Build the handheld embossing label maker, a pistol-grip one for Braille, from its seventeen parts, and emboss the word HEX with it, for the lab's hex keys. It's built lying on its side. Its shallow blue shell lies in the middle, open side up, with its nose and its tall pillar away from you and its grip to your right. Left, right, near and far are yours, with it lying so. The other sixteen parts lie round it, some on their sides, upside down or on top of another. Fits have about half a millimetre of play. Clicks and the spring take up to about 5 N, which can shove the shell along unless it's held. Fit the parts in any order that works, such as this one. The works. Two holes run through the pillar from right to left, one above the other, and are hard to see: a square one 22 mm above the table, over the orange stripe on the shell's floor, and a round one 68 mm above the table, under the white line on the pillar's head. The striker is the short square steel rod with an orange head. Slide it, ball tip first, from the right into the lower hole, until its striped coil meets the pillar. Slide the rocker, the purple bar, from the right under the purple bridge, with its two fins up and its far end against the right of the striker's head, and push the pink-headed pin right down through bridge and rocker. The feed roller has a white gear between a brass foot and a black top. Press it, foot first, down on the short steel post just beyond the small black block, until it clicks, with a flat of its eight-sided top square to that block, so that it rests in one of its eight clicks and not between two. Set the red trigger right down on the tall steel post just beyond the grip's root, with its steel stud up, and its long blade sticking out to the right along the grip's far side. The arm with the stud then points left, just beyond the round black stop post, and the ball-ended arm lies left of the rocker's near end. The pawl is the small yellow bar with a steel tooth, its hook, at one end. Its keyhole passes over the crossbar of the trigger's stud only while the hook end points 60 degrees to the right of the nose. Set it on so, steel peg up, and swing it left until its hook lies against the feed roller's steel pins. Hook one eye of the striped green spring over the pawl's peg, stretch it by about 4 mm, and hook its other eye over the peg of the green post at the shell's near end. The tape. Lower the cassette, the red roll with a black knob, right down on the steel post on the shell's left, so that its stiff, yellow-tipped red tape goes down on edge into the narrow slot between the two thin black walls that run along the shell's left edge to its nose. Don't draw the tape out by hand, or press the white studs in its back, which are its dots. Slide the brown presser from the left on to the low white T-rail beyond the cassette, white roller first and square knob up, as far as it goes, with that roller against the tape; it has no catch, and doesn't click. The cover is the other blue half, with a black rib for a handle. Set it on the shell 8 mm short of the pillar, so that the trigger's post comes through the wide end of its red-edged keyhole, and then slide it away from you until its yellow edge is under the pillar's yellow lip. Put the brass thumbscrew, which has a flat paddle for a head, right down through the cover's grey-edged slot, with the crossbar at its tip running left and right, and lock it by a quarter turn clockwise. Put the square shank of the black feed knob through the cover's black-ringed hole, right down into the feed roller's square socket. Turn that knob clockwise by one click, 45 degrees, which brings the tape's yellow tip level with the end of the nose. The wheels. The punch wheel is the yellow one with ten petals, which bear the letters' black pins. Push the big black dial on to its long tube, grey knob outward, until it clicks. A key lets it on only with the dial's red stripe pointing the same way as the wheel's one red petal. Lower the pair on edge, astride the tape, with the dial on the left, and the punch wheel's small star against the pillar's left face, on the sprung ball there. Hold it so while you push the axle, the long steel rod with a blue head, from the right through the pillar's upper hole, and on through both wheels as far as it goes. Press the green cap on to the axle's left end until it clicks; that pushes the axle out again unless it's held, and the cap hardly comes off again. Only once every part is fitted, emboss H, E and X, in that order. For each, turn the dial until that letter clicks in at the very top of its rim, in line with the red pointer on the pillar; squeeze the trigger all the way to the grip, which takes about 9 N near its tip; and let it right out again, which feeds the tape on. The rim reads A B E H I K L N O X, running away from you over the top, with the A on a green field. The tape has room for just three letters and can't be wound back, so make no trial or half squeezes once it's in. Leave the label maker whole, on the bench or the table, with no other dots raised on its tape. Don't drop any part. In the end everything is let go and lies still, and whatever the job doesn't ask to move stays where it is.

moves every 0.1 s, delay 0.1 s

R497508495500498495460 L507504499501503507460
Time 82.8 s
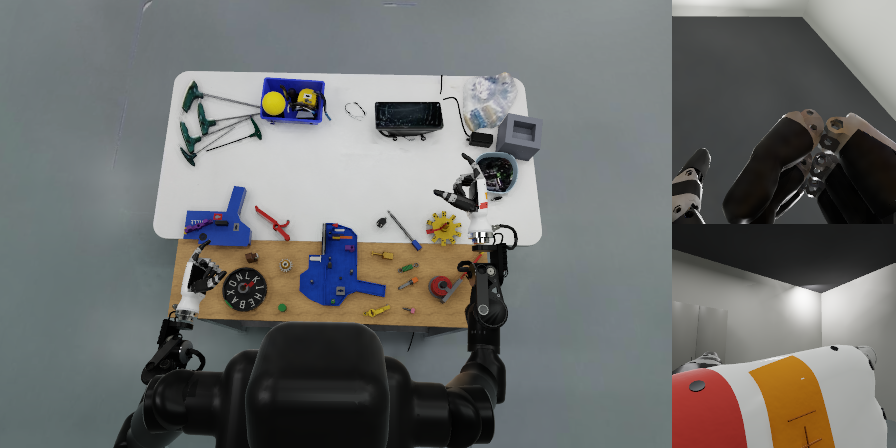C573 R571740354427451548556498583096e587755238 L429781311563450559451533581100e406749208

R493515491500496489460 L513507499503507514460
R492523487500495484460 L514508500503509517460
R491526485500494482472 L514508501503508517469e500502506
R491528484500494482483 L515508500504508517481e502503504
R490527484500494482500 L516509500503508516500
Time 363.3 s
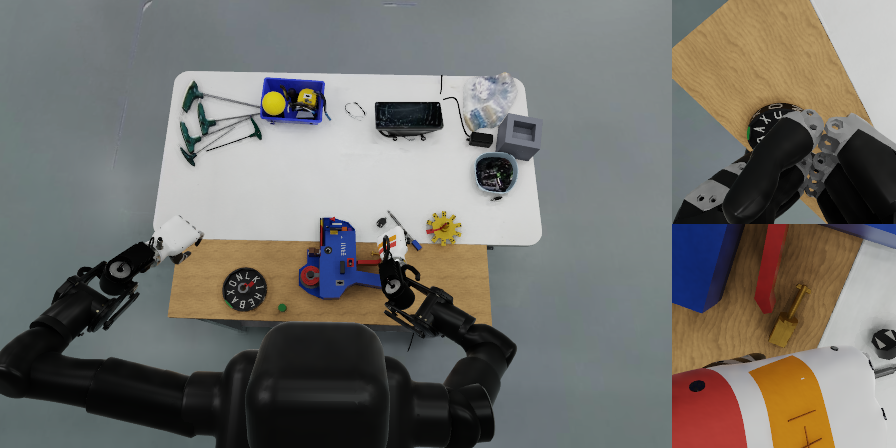C573 R546816323506600498472503596031e589748254 L410781316517598489555500583020e378691244

L494499500
L494498500500498500500
L493498500
L492499500500498500500
L494499500
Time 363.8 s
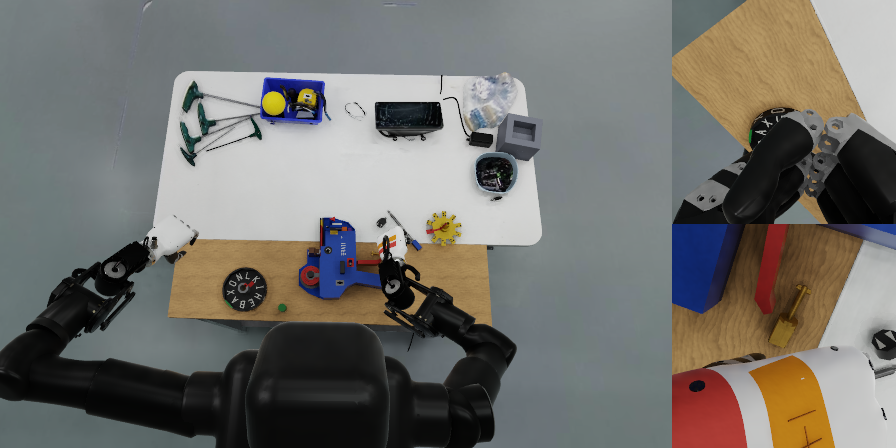C573 R546816323506600498472503596031e589748254 L408781316517598489553500585020e377690243

L497499500
hold
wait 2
R499505501500501500500
R497511502500502500500
R495513501
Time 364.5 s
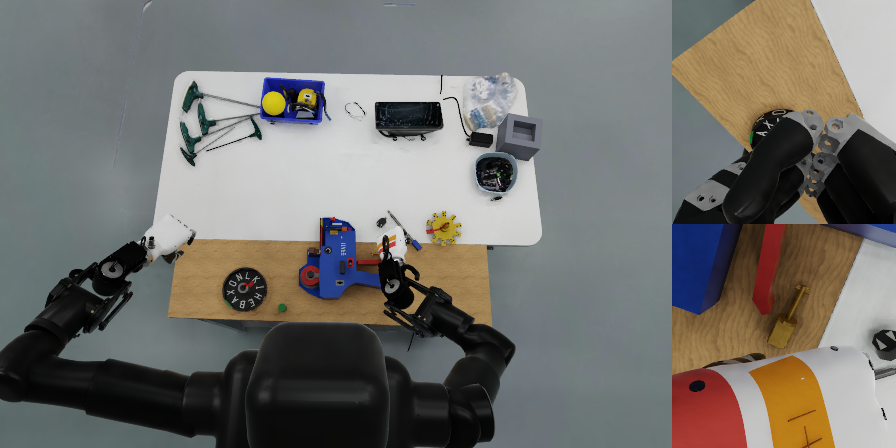C573 R546817324506600498473503596032e588748254 L407780316517598489553500585020e377690243

R495512499
R496510499500501500500
R496508499
R496507499
R497507499
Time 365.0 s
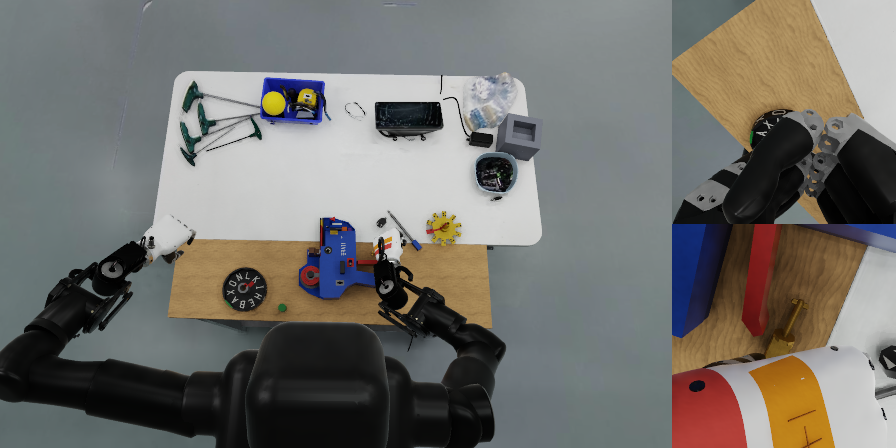C573 R544822324506600498475503597032e584750254 L407780316517598489553500585020e377690243

R498504499
R498504499
R497505499
R498504499
R499501499e500497504
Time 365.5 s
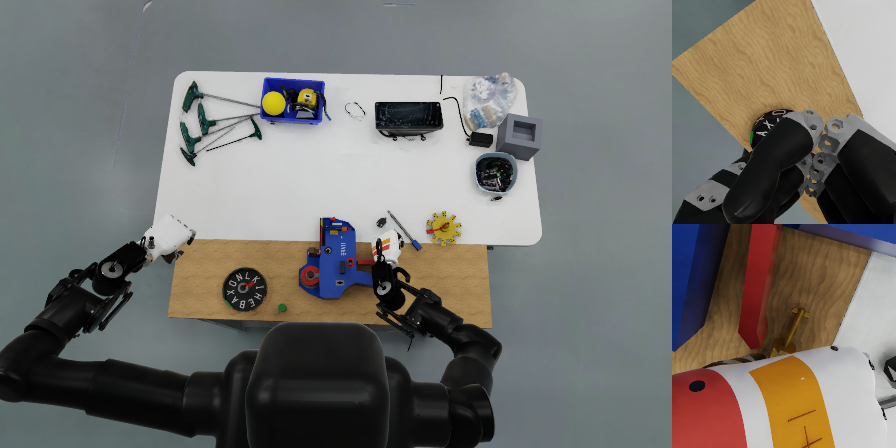C573 R543825323506600498475503597032e583751254 L407780316517598489553500585020e377690243

R499500500500500500465e501497505
R501498503501500499465
R501499502501500500486
R500499501501500500485
R500500500500500500485
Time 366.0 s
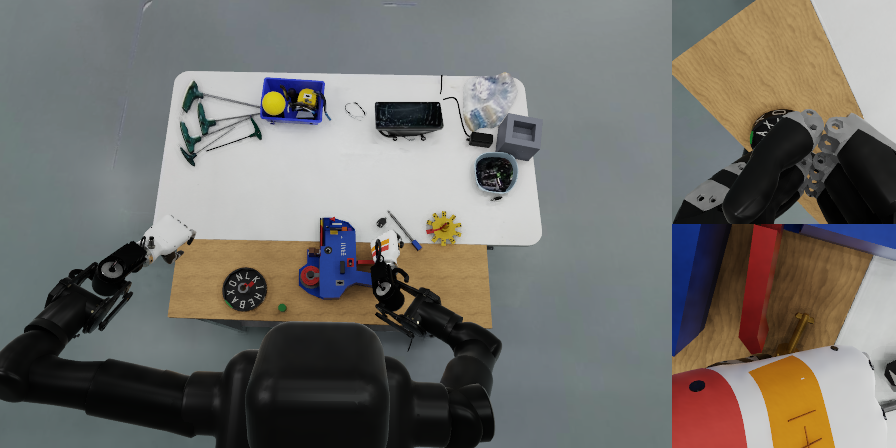C573 R543825323506600498475503597020e583751255 L407780316517598489553500585020e377690243

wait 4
R501490501
R501481500
R496471498498501504490
R492467494495501508490
R494477497497501505490
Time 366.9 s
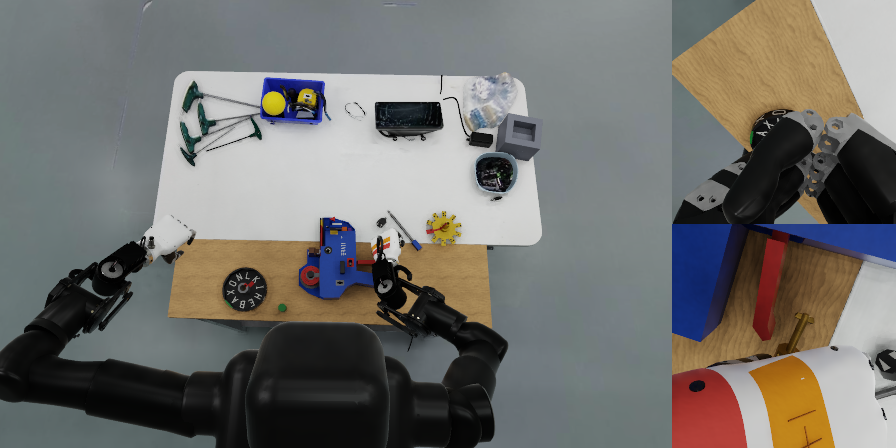C573 R542817322502600495475506597020e586749255 L407780316517598489553500585020e377690243

R492484494495502508490
R485485488490503513490
R484482488490503515490e499507488
R484483488490503515490e496510486
R482487485489504516490
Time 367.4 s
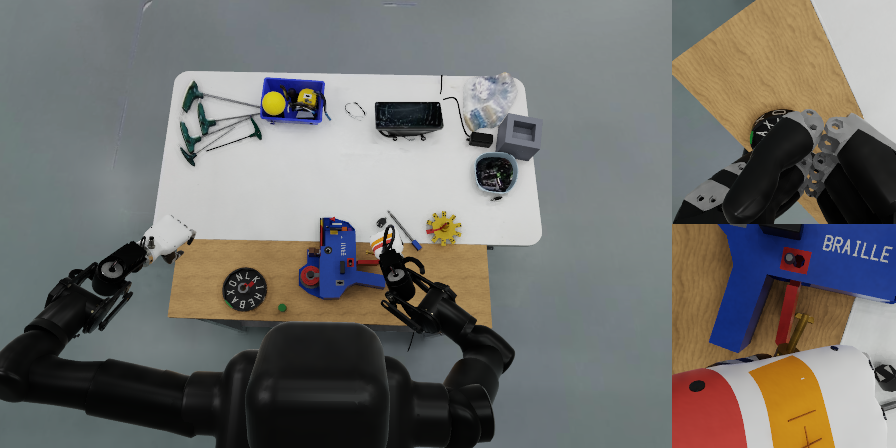C573 R536807317482597481477514596020e588749252 L407780316517598489553500585020e377690243

R482488486490504516490
R482488487490504515490
R482489487489504515490
R482489489490505515490
R483490489490505515490
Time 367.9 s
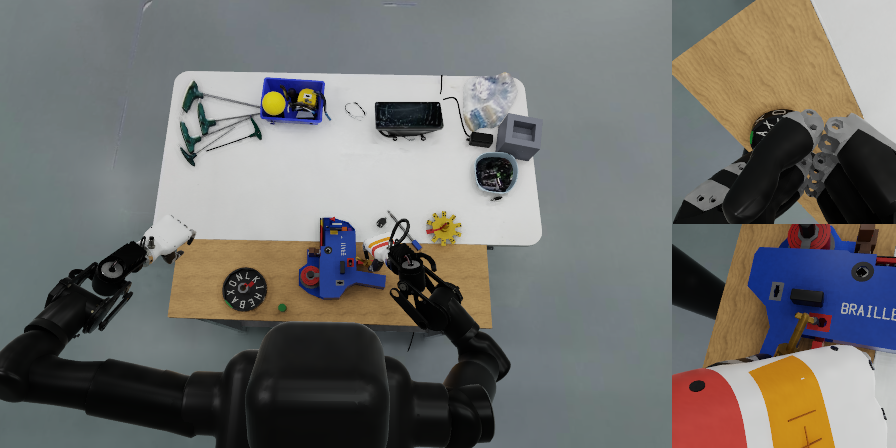C573 R527800310455582466478527594020e586752249 L407780316517598489553500585020e377690243

R483491489490505515490e503499498
R484492490490506515490e507497499
R488494493491506514490
R487494493490507514490
R486495492489507515490
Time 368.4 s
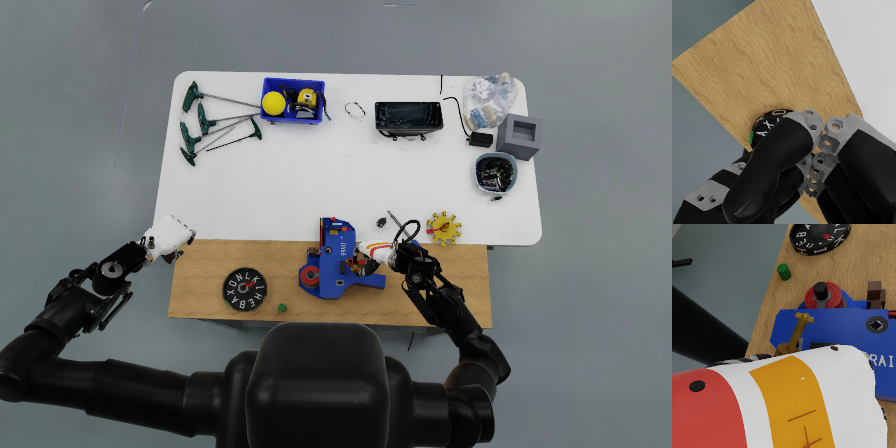C573 R518796305431560458478537590020e586753247 L407780316517598489553500585020e377690243

R485495493490507515490e508496498
R486496493490507515490e511494498
R490499495491507513490
R489499496490508513490
R487499495489508514490
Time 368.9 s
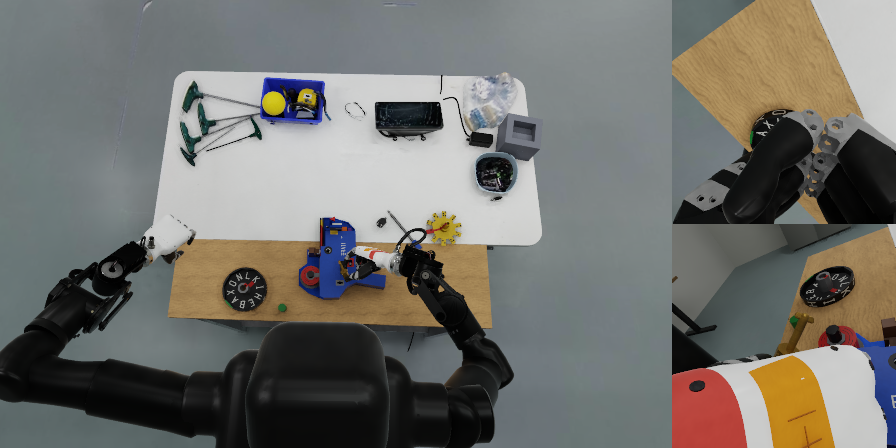C573 R511793302414531460477547585020e588753245 L407780316517598489553500585020e377690243

R488498496490508514490e501501494
R488499497490508514490e503500494
R492502498490508513490
R491502499489509513490
R491500499489510514490
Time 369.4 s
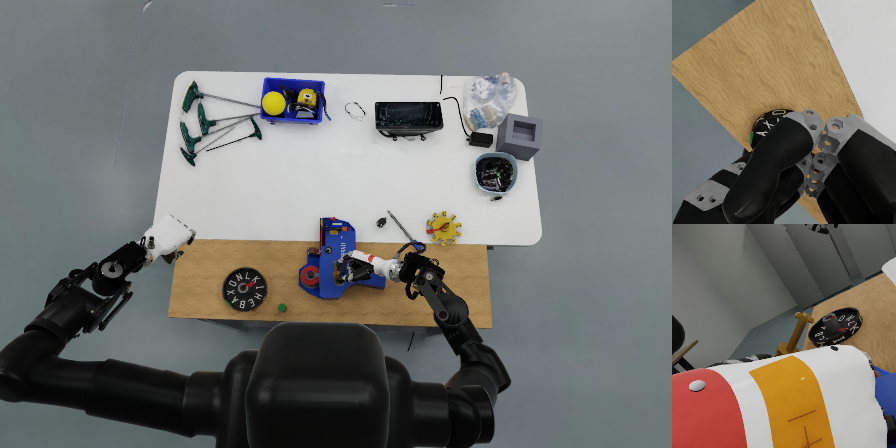C573 R505792301405502470476556579020e586754241 L407780316517598489553500585020e377690243

R491499500490509514490
R493499501489509513490e497503493
R493497502489510513490e498502494
R495496501489510512490
R495494501489509512490
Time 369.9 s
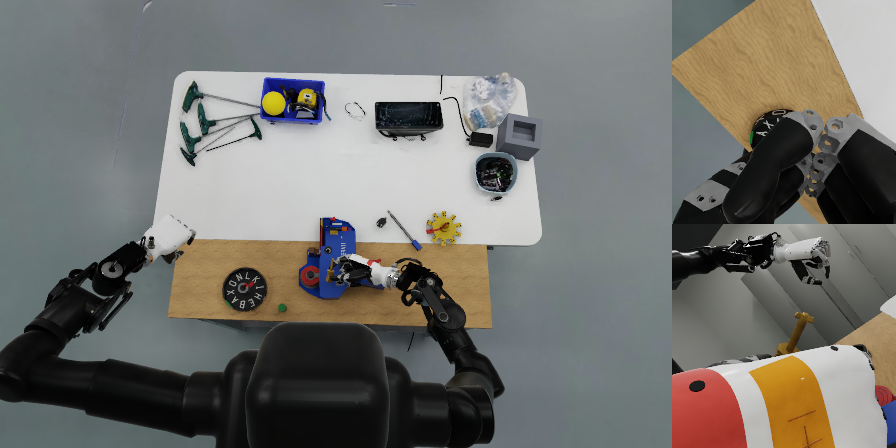C573 R501790302404474489474564572020e584757237 L407780316517598489553500585020e377690243

R495492503489510512490 L508499499499499496508
R496491504489510512490 L517498499499498493508
R497491503489509511490e500501492 L529498499499498490505
R498491503490509510490e503499494 L537498498498498488500
R499495501493506507490 L530498498499500490500
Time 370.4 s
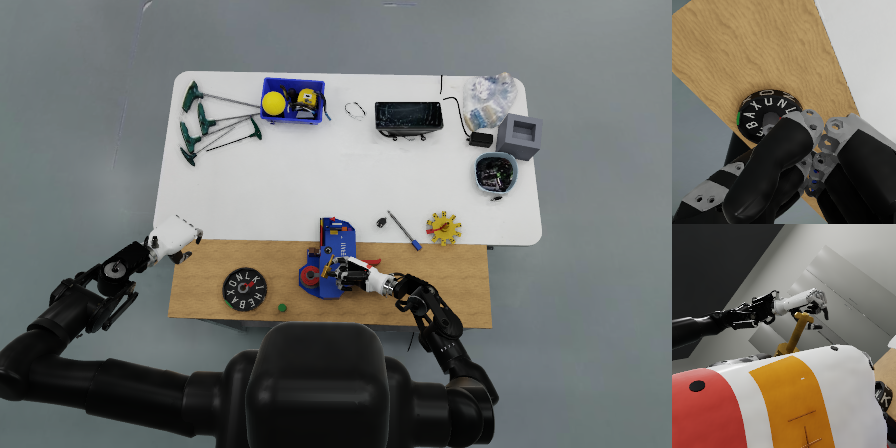C573 R500785304412454512472572564020e581759232 L414779315528595488549496587024e377691243

R499496502493505507490 L530498498499500490500
R499494503492507508490 L535497498498498488500
R499495503492507507490 L534498498498498488500
R499495502492507507490e503499496 L534498497499499488500
R500494504491507508490e504498497 L536498497499499487500
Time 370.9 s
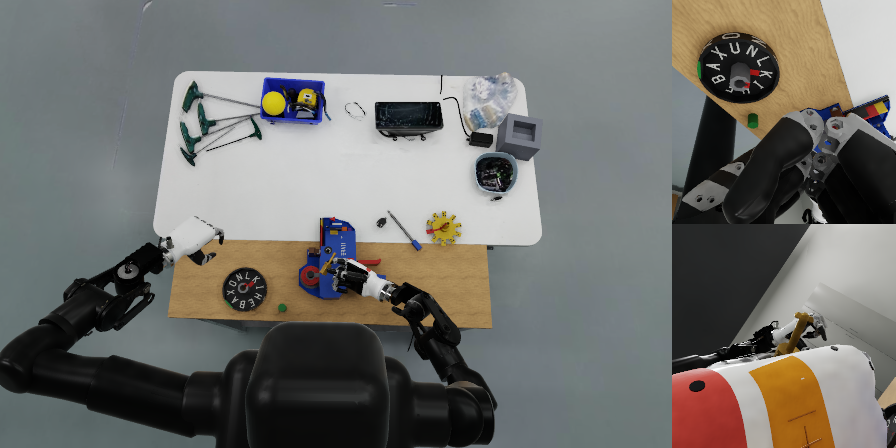C573 R499782306421446529469576557020e580759228 L430778315547587488545488589024e378693246

R501497501493505506490 L534498497498499489500
R501496502492506506490 L534498497498499489500
R500495503491507508490 L537497497498498487500
R500496503492506507490 L534498496498499488500
R500497503491507507490e502499496 L535498496498499488500e502519506
